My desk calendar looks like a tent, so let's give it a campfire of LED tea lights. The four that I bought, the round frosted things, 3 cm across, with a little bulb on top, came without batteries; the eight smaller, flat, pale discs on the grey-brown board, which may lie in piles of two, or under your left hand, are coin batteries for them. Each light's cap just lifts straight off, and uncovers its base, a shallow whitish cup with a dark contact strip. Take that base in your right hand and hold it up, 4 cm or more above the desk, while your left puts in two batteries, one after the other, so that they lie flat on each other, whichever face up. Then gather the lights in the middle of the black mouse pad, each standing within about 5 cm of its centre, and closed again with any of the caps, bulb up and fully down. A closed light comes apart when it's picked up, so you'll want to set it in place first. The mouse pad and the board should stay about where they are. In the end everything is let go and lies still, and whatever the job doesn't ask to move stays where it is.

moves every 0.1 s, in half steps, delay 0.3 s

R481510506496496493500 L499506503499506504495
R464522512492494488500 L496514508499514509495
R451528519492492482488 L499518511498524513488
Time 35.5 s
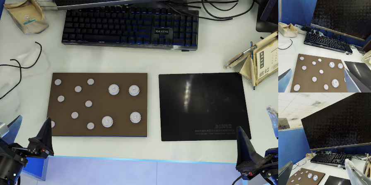C567 R548651298454472584581527553088 L430670306525518595591461484087

R449528524492494477488 L503516509501530515491
R450520521495494479493 L505512509503528516495
R450518521495494480491 L505512509503528516490
R446520522495492480492 L501514510502528518490
R448518522496492482500 L499512511502528518495
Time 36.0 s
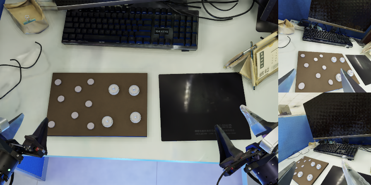C567 R535660302443490581578522558076 L428675308536524590590467473075

R446516522496492482492 L499508511504528518490
R443518524494492481492 L499510511504528518490
R446520522494492481495 L501512510504528518495
R447522524494492481495 L501514510504528518491
R441524524494490481500 L501516508503528516491
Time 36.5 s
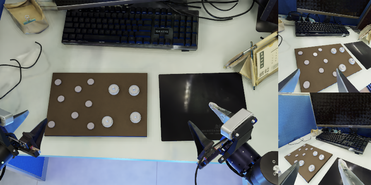C567 R521669307435509576576515563062 L427681311550532581587475457057

R443522524494490483500 L500516506503528514495
R444522523494490481500 L500516506501528515500
R441526524491490480500 L502518506501528515500
R444532521491490480500 L501520504500526513500
R446536520489490480500 L503520501500528513500
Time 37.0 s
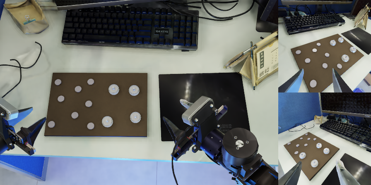C567 R509676312431524569572509569058 L426685314559539570580484442048

R442538522489488479500 L503520501500528513500
R445536519489488479500 L504518501500526513500
R450546515489488479500 L504520501500526513500
R454550513489488480500 L503522501498526513500
R459550510489488480500 L502522499498524511500
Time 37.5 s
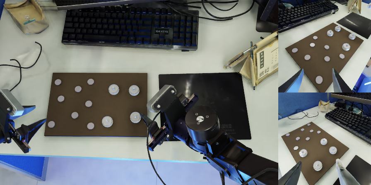C567 R494685318431544558566504575058 L425691316567549556567492426048

R474530505494492487500 L503514497498516507500
R485526501495492491500 L504514494499516509500
R488528502496494493500 L503516497499518509500
R490528501496494493500 L503516497497518510500
R492522501497494492500 L503514497496516508500
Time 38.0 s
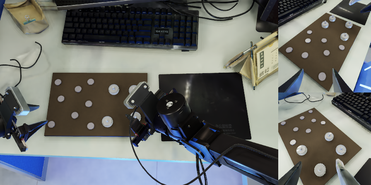C567 R486695320434557549561502579058 L425696317570556544555497417048

R494512500499496496500 L504508494497512503500
R496504499 L504510494498508501500
L504510494498508501500
R496498501 L503512497499508503500
R496498501 L503512497499508503500
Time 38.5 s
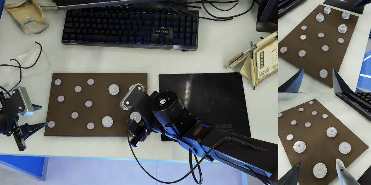C567 R485700321436562546559502581058 L424699317571560536546498411048

R497496499 L503512495499506503500
R498496501 L503506497
L503502497
L505500496
L504498494
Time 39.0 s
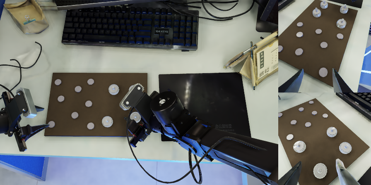C567 R485701321436562545559502581058 L424702317571563532542500409048

L504498494
L504498494
L503498495
L503498497
hold
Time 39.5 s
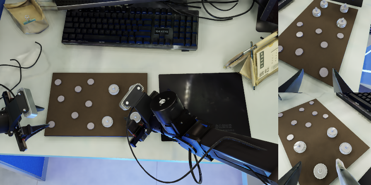C567 R485700321436562545559502581058 L425703317571563532542500409048

hold
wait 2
R506522494500500500487
R513546489500498500487
R511554490499498498493
R505548496
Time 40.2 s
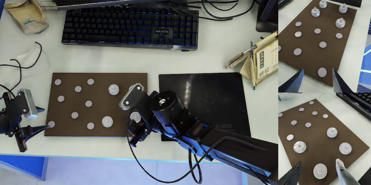C567 R485701321435561546559502581052 L425703316571563532541499409048

R498532501
R500524500
R500512500501500502475
R499508498500500500475
R501506497500500500486
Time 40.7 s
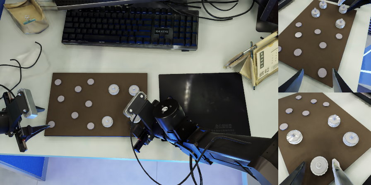C567 R486711319436562545558501581045 L425702316571563532541499409048

R501508497500500500492
R501508497500500500492
R501506497499500498492
R503502497
R503496497
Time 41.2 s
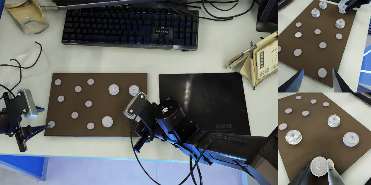C567 R486711320435561546558501581029 L425702316571563532541499409048

R503484497
R501472497
R521476499
R542490499
R564500497
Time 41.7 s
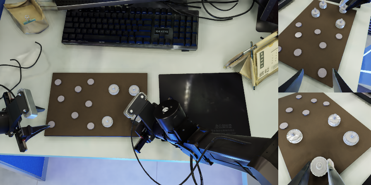C567 R487709319436562545558501582029 L425702316571563532541499409048

R570496495
R568494496
R566500495
R558506495
R547504497
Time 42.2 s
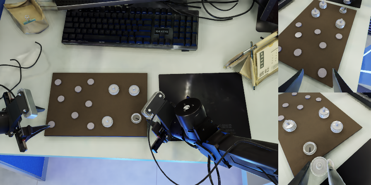C567 R500708318436562545559501581029 L425702316571563532541499409048

R537500498
R525498500
R513506500
R506512500
R506514500
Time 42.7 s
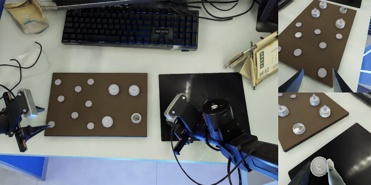C567 R513710317436563545559502581029 L425702316571563532541499409048

R504512501
R504510501
R504510501
R504512501
R502508499
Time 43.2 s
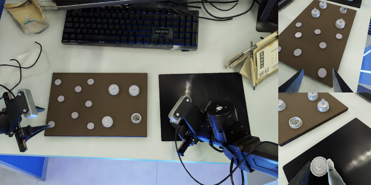C567 R515713317436562545558501581029 L425702316571563532541499409048

R504506499
R504506499
R503508497
R504508499
R504506499
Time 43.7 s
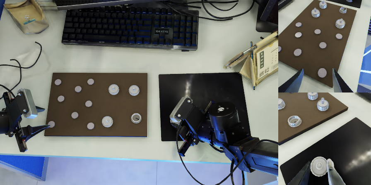C567 R515714318435561545558501582029 L425702316571563532541499409048

R503506497
R503508497
R504506499
R503506497
R503506497
R503506497
R503506497
R503504497
R503504497
R503506497497502499514 L503520495500500500487
R503504497497502499514 L504542488497500499487
R504504499497502499510 L504546492500500500493
R500494506 L502540499
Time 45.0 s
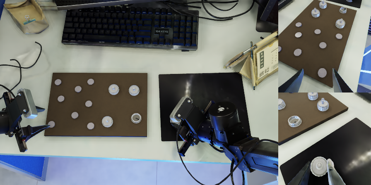C567 R515714317434560545557501582032 L425703316571562532541499409042

R500494506 L499528504
R498494507 L497522503
R498480507 L499512503
R500466506 L498506501
R498452507
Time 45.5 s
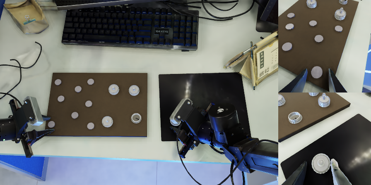C567 R515715316435562544557502582041 L426711314572562531541498409036

R491438510507498508500
R468448513509492508500
R451466512507484508500
R429476514507476508500
R415476512507472508500
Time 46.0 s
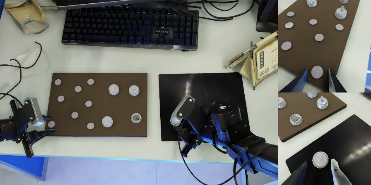C567 R516710316438565543558502581042 L426712315572562532541499409036

R419474510508472510500
R427474508506474511500
R431476509506476511500
R435474507506478511500
R445474506506480511500
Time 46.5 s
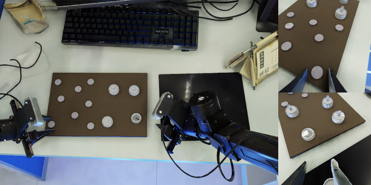C567 R503710318433566534546502589042 L426712315572562532541499409036

R453474505508482510500
R460476505508486512500
R464478506506488513500
R465476508506488513500
R465474508508488512500
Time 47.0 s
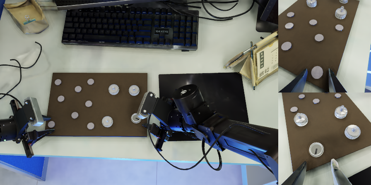C567 R493711318429566525535503594042 L426712315572562532541499409036

R466476505508488512500
R466478505506488511500
R471474508506490513500
R477474506506492511500
R480472505506494511500
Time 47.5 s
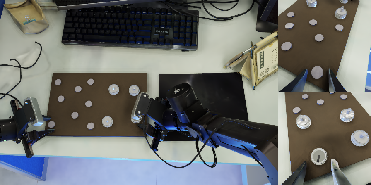C567 R490713318428566521531503595042 L426712315572562532541499409036

R482472504506494511500
R482474504506494511500
R482474504506494511500
R485476505506496511500
R489482506504498507500
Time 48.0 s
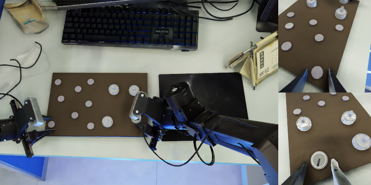C567 R489712318427565520529503596042 L426712315572562532541499409036

R495488504
R497492503
R498496501
hold
hold
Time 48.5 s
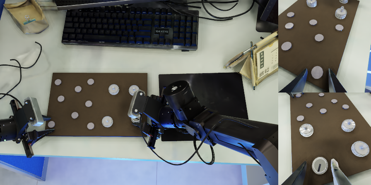C567 R487710319424562520527502596042 L426712315572562532541499409036

hold
R502506499
R504512499
R506516498
R504518499
R504518499
R502512499
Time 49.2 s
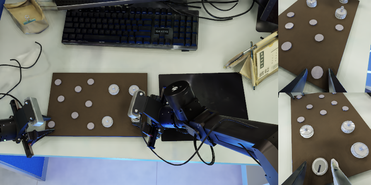C567 R487710319424561520527502596042 L426712315572562532541499409036

R502510499
R502508499
R502508499
R502508499
R502508499
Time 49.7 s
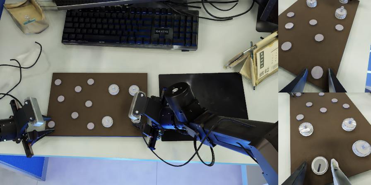C567 R487711319424561521527502596042 L426712315572562532541499409036

R502504499
hold
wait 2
R502502499500500500473 L500500500498500501476
R502502499500500500473 L500500500498500501476
R501500502500500500484 L504500494497500497487
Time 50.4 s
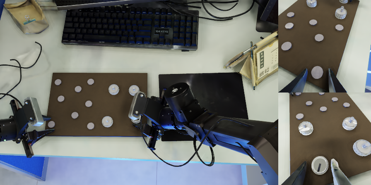C567 R487712319424561520527502596042 L426712315572562532541499409036

R500500500500500500492 L508500491496500495494
R500500500500500500492 L508500491496500495494
R500500500500500500492 L506500494497500497494
R500492500 L505492496497500499504
R500484500 L503484497
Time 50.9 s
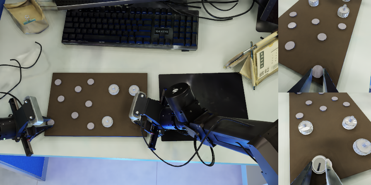C567 R487712319424562520527502596023 L425712316571562533541501409018

R500470500501492502490 L504458501499506498500
R499456503502484506490 L504432507504512494500
R489442499503472508490 L529400516511520490500
R484432497501464508490 L549384515511524488500
R477454495500470506490 L569408517511522488500
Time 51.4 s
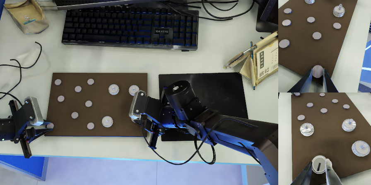C567 R487708319422561517524502597023 L425708313571566526539495408018

R477482493499478504490 L578440518510518486500
R473500494499482503490 L581456521509514484500
R484500495499488503490 L583460527512514485500
R492496496501494502490 L586466528512514485500
R497496497 L585470526511514484500
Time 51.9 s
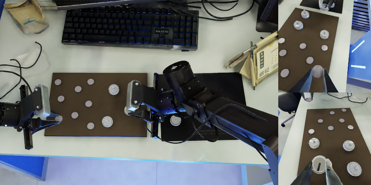C567 R482700321418556502504502600023 L439695314575565512521494402018

R499498496 L556472523511508484500
R499498496 L558472523509508484500
R499498496 L567472522509512484500
R499498496 L571472522509514484500
L560472520509510484500
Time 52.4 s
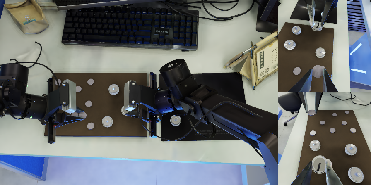C567 R481699321417556501502501600023 L453694316577564506512495401018

L542472518509506484500
L537472517508506485500
L537472515508508485500
L536472513510508486500
L532472513510506486500
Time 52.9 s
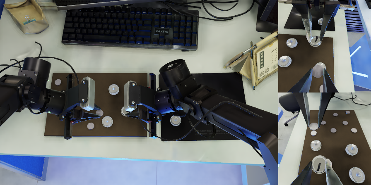C567 R481699320417556500501502600023 L463695318578563501505495400018

L529472516508506487500
L529472516508506487500
L528472514508506487500
L527472512508506487500
L521474512508504487500
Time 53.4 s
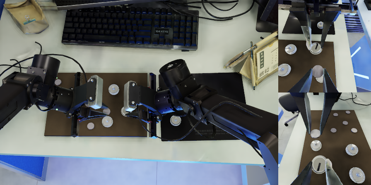C567 R481699320417556500501502600023 L468694318578562498502495400018

L516474511508504487500
L515474512508504487500
L514474510508504487500
L514472510508504487500
L514472510508504487500
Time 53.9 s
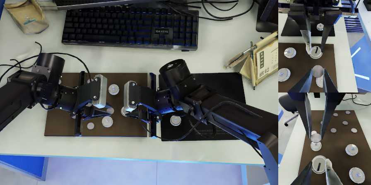C567 R481699320417556500501502600023 L470695319579562497500495400018

L513476506506502487500
L507484502504502492500
L504490501
L502496499
hold
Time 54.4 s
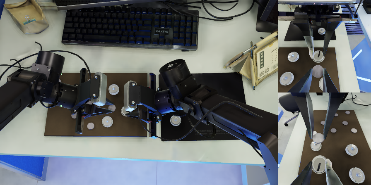C567 R481699320417556500501502600023 L471692320582558498499498400018

hold
hold
L513500500
L528500501
L533502504
L527506506
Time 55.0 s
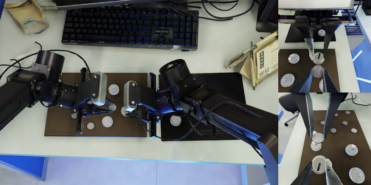C567 R481699320417556500501502600023 L472691320582557498498498400018

L519510506
L513512506
L506518506
L504522505
L503524503
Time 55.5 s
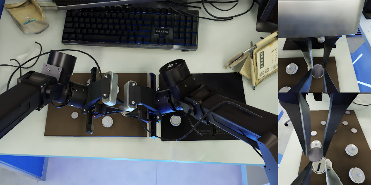C567 R481699320417556500501502600023 L479690319583556497497499400018

L503524503
L502522506
L499518504
L497512503
L497510503
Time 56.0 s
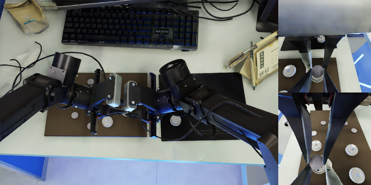C567 R481699320417556500501502600023 L481693320583556497498498400018

L497510503
L497510503
L499508503
L499506503
hold
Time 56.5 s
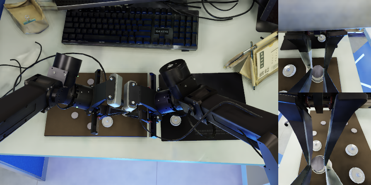C567 R481699320417556500501502600023 L481694320582556498498499400018

hold
hold
hold
L500500500500500500515
L500500500500500500515
L500500500500500500509
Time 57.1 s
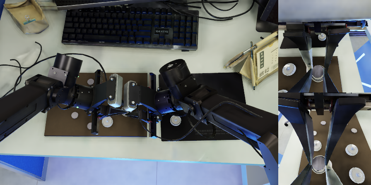C567 R481699320417556500501502600023 L481695320582557498499498400018

hold
hold
hold
L485494501
L472488499
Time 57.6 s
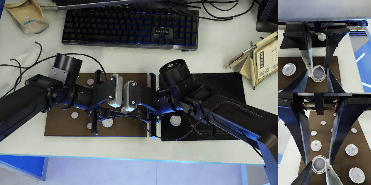C567 R481699320417556500501502600023 L481695320582557498499498400032

L458494493
L453500486500502500500
L444510477501502502500
L436514473
L434514474500504500500
L444526477500504500500
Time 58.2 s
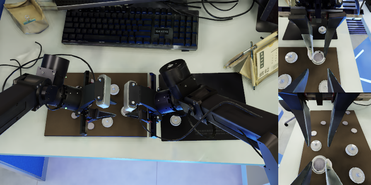C567 R481699320417556500501502600023 L470697319580560499500498400032

L457534479500504500500
L466534482500504500500
L472526486
L484514489
L493516492500502500500
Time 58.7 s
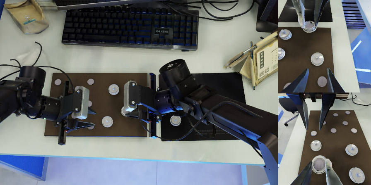C567 R481699320417556500501502600023 L457704315579562499500498400032

L498518494
L497520497
L497516499
L497516499
L499516498
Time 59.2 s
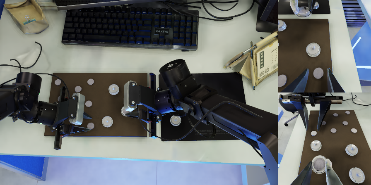C567 R481699320417556500501502600023 L454709314579562498499499400032

L499516496499500503500
L497512497
L499506496
hold
hold
